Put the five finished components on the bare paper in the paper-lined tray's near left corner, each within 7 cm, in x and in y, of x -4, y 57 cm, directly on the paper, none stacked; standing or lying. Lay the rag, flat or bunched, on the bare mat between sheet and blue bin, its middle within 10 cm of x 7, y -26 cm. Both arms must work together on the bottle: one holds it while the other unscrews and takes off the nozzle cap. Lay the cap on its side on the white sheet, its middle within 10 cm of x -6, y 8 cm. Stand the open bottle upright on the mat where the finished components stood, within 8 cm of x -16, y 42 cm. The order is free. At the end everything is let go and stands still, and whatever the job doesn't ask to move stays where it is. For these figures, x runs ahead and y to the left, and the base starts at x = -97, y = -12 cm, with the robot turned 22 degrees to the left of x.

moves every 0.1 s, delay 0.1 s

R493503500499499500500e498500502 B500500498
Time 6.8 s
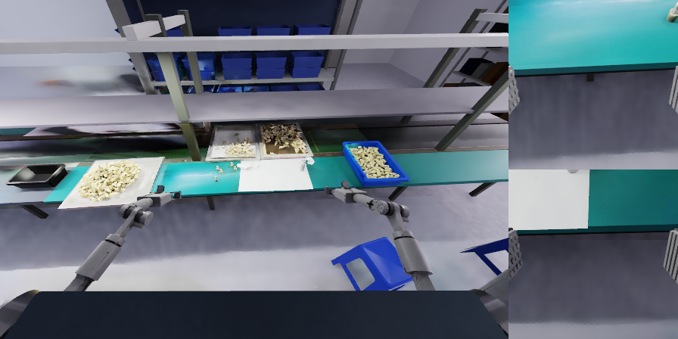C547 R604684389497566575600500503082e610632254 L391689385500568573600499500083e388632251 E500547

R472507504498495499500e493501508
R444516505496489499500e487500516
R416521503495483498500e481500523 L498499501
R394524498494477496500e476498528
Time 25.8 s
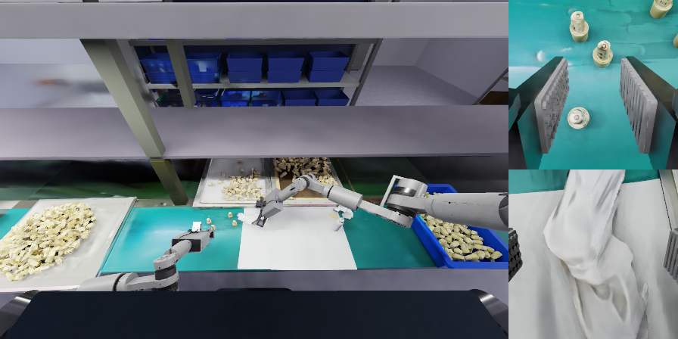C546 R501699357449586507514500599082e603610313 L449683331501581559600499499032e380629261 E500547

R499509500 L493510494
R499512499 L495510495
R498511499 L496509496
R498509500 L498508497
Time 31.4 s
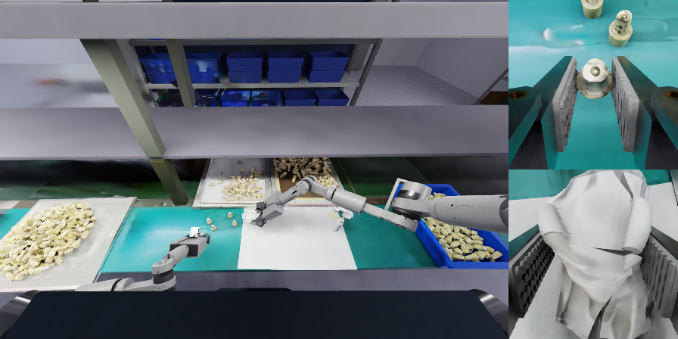C546 R501696353447585508515500599050e607612311 L446689331500582557600500499021e378628258 E500547

R506490490 L500498531e505500515
R505492491500498499500 L499499531e505500514
R505494489 L500500533
R505493488500498499500 L500499537
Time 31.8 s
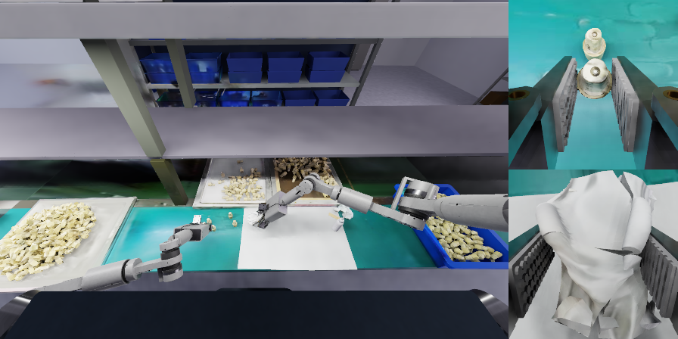C546 R504692348449586506513501599050e612611312 L446689345500582557600501499021e380628267 E500547

R504496492 L500499525
R504496493 L499499525
R505495489500499499500 L500499532
R506494487500498498500 L500499537
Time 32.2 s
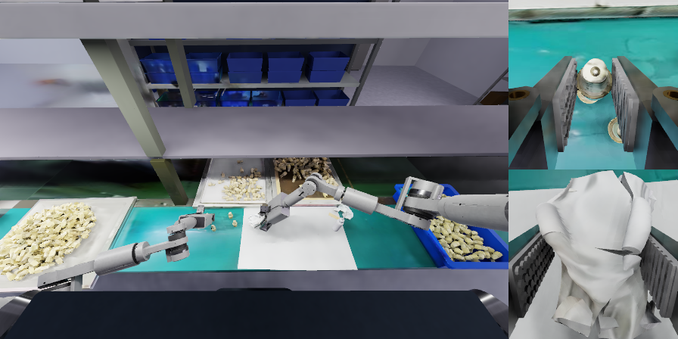C546 R506690345450586505511500599050e614610311 L447689355501583556600500499021e382627274 E500547

R504496492 L501498526
R504496492 L500498525
R505495489501498499500 L500500531
R506495487 L499499537
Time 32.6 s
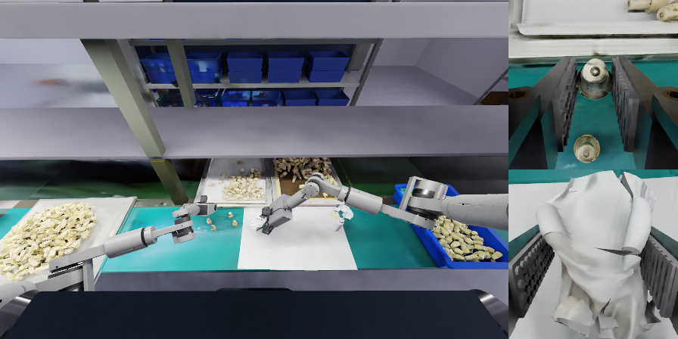C546 R508688339451587504509500600050e617610311 L447689369501583556600500499021e384625283 E500547

R503496492 L500498526
R504497492500499499500 L500499525
R505495489 L500500531
R505494487500498499500 L500499536
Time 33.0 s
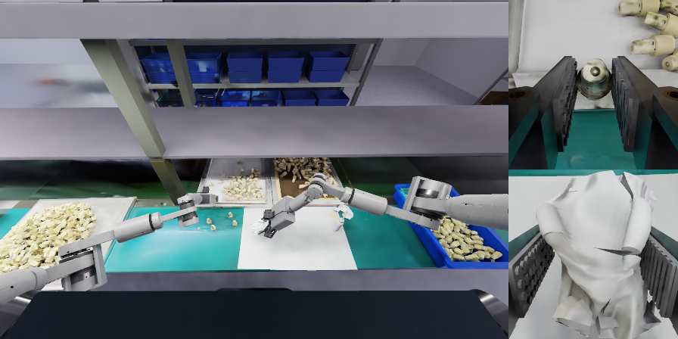C546 R509686336452588504508500600050e619610311 L447690379501583556600500499021e386622290 E500547

R504497492 L500498525
R504496492 L500498525e509496511
R505495489500499499500 L500499532
R505494487500498499500 L499500535
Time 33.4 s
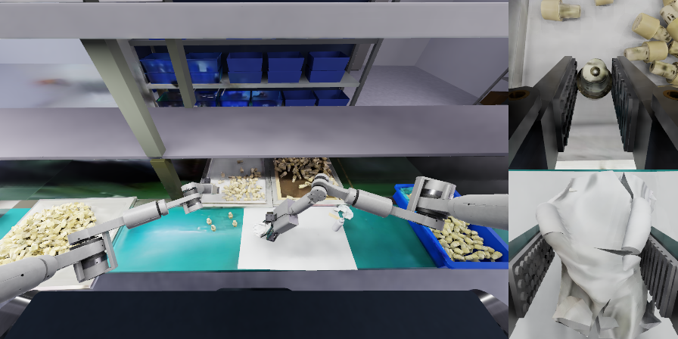C546 R512684331453588503506500600050e621609311 L446689392501582557600500499021e390619297 E500547

R504496492 L501498524
R505495489500498499500 L501503517
R508493482500497498500 L501508519
R508491481 L500514513
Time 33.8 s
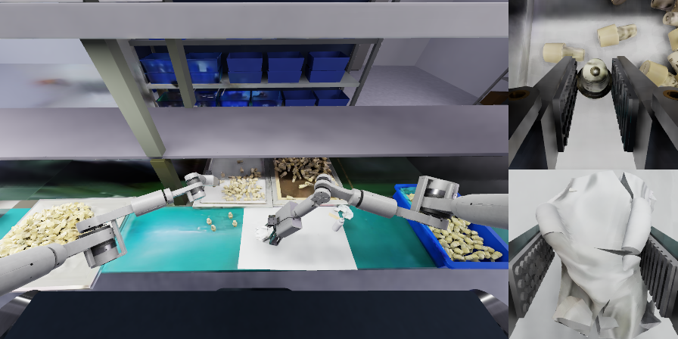C546 R514681324455589501502500600050e624608310 L445691403500582557600500499021e394616303 E500547

R507492484500498499500 L500517505
R506495488 L500516501
R504496491 L500513501
R504497493500499499500 L501510500
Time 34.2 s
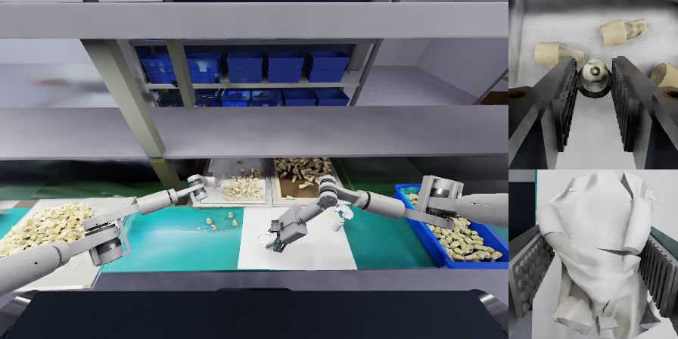C546 R516679319455589500500500600050e626608310 L446696405500582557600500499021e396616304 E500547

R503497494 L500509500
R502498495 L500508500
R502498496 L500506500
R502498497500499500500 L500505500
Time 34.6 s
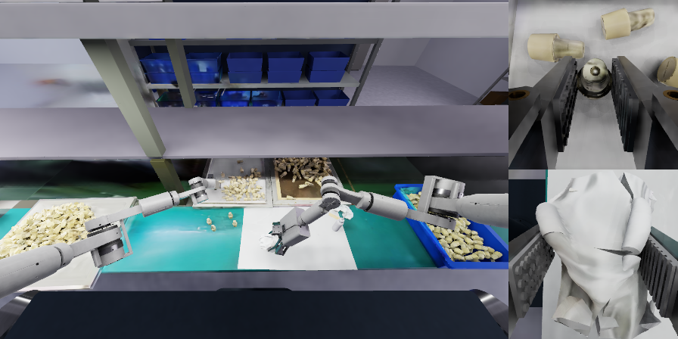C546 R518678317456590499499501600050e627607310 L446699405500582557600500499021e398616304 E500547

R501498497e501495506 L500506500
R502499497e501494506 L500506500e498498503
R502499498 L500504500e497497504
L500502500
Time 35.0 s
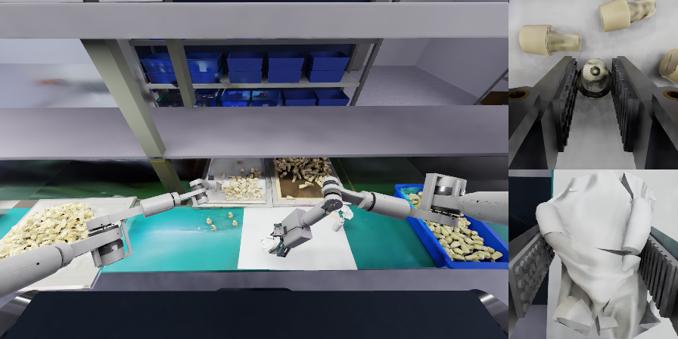C546 R519678315456590499498501600050e628606311 L446701405501582557600500499021e398616304 E500547

hold
hold
hold
R505502500e503500499
R519509501498501499500e516499493
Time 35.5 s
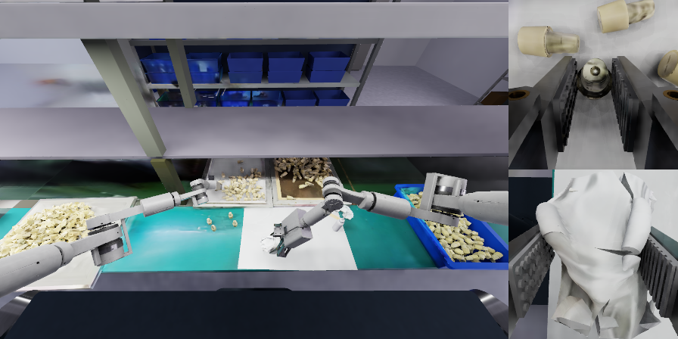C546 R519677315456590499498501600050e630606311 L447702405501582557600500498021e398616305 E500547

R540517502496503499500e534497484
R561524502494505498500e551493474
R580528501494507497500e561486466
R594528499494508497500e568476460
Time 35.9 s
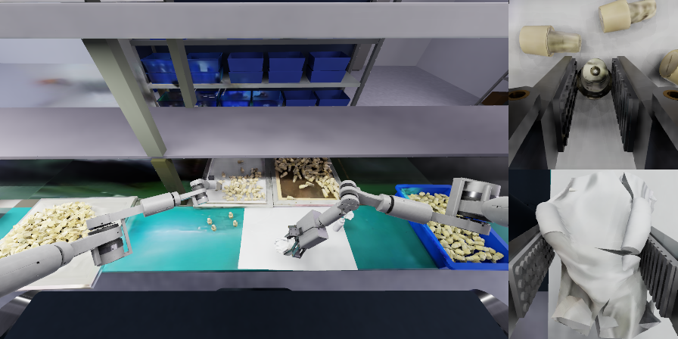C546 R538684315457590495503507600050e644602303 L447701405501582557600500498021e398616305 E500547

R606525496495508496500e569465456
R614518495498508494500e566454456
R617510494500507493500e559444459
R615502493501505492500e549437465
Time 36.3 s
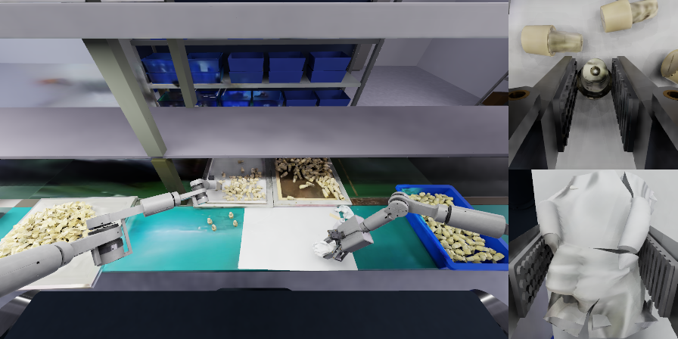C546 R581692315461592495514511598049e671587287 L447701405501582557600500498021e398616305 E500547

R610495494502503490500e538435473
R598489496503501489500e527437482
R582485497503500490500e518442490
R565485498503498492500e510451496
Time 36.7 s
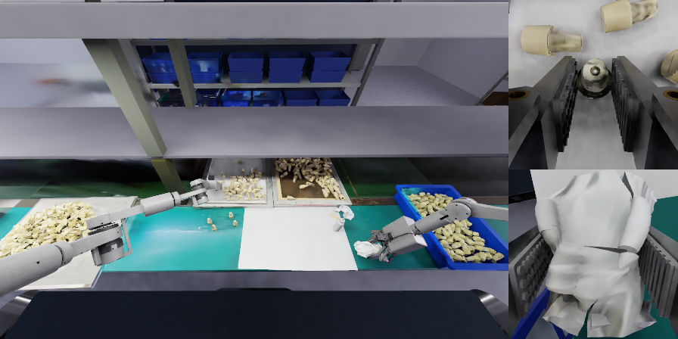C546 R627688314474597501518504598049e686560277 L447702405501582557600500498021e398616305 E500547

R547488499502498494500e505464499
R528493499501499496500e502480501
R511498499e500493501
R502500499
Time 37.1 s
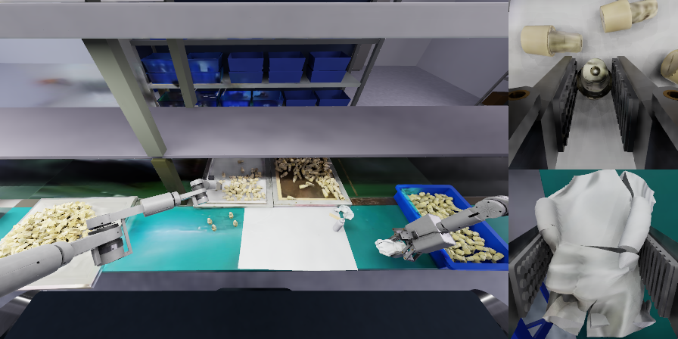C546 R640684314480598503516500599049e688548276 L447702405501582557600500498021e398616305 E500547

hold
hold
hold
hold
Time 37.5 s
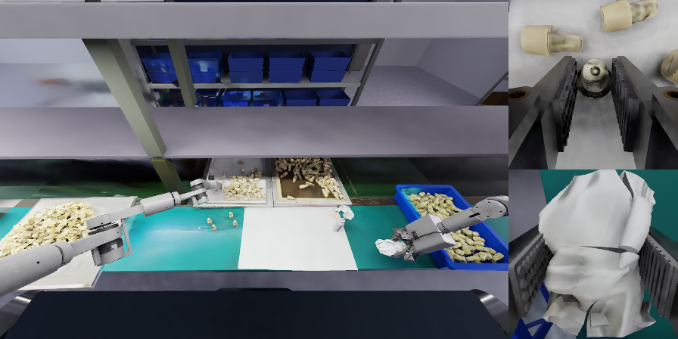C546 R639684314480598503516500599049e688548276 L447702405501582557600500498021e398616305 E500547

L500500500500500500514
L500500500500500500513
L500501500500500500511
hold
hold
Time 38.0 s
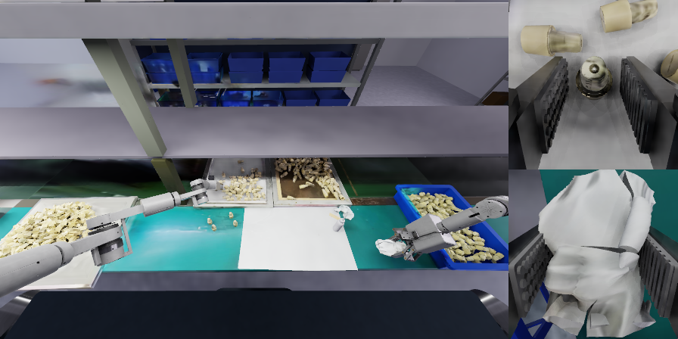C546 R639684314480598503516500599049e688548276 L447702405501582557600500498032e398616305 E500547

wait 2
R501504503500506501500 L500485500
R501507506501511502500 L500470500
R501507506501510501500 L501474500
R500508505501511502500 L501480495
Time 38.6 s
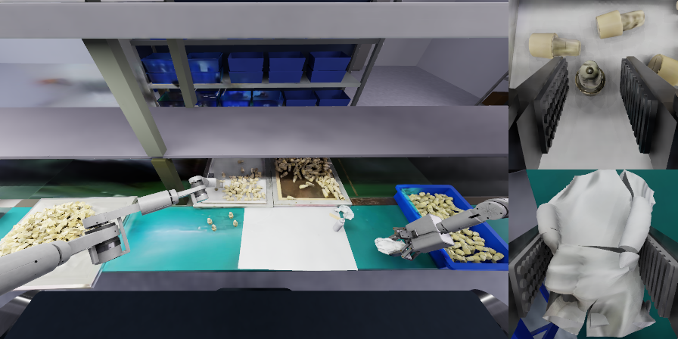C546 R640685316479598506525500597049e689549275 L448695404501582557600500498032e396615305 E500547

R500509508502515503500 L502483489
R501510507501516502500 L503490478
R500510507501515502500 L503497468
R499506505501509502500 L502501477
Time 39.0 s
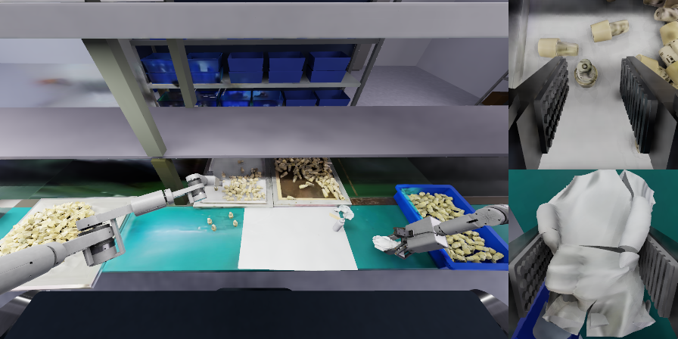C546 R640689319478597512546499589049e689553273 L449688398501582557600500498032e392616303 E500547

R500505504501507501500 L502502477
R501506505501510501500 L503501469
R500507506502511502500 L504501465
R500507505502511502500 L503502465
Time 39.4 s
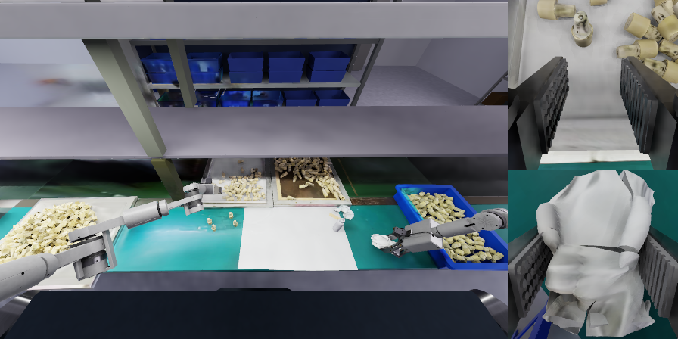C546 R640691321478596517558498582049e689556271 L449687387501582557600500498032e389620297 E500547

R500507505501511502500 L504502464
R500507505501510502500 L504502465
R500507506501510502507 L504502465
R500507505501511501500e499509498 L504502464e498511474
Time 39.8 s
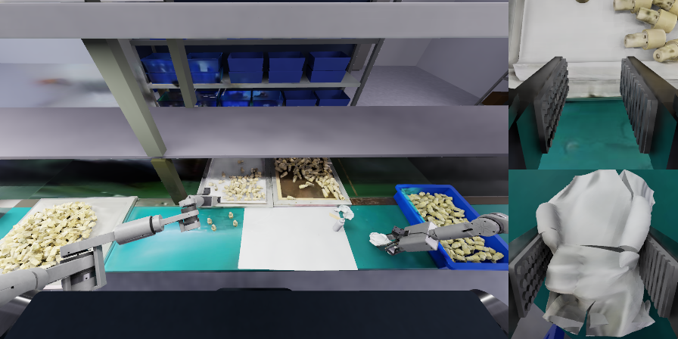C546 R640694324479595523572499570049e688560268 L450687371500582558600500499032e387624287 E500547

R500507506501511501500e499509497 L504502465e499510474
R501507506501510502500 L505501464
R500507506501510502500 L504501465
R500506505501509501500 L504502470
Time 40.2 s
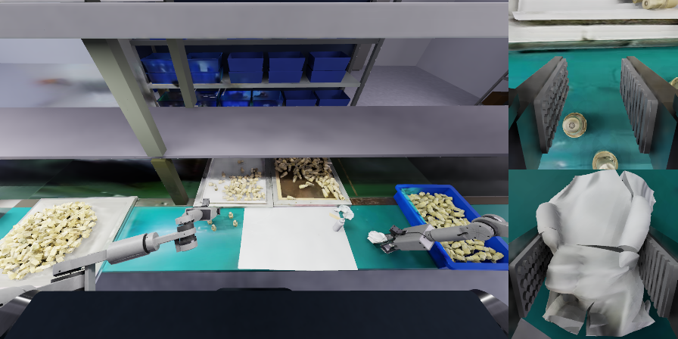C546 R640697327481594528581499559048e688564267 L451687358500582558600500499032e386627278 E500547

R499504503501506501500 L503502479
R500505503501505501500 L502502483
R500507504501506501500 L502502484
R499507503501506501500 L502503485
